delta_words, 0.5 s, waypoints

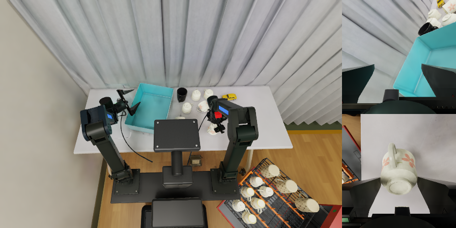R 274 897 386, 20 98 -7, -28 13 95, 63. L -210 788 533, 71 16 69, 34 78 -53, 84. Camera 993, 0 88 47, 100 0 0

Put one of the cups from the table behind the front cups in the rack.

R right 52 down 5 near 59 tipnear 5 cw 15 tipleft 3 close 41 L away 1 open 1
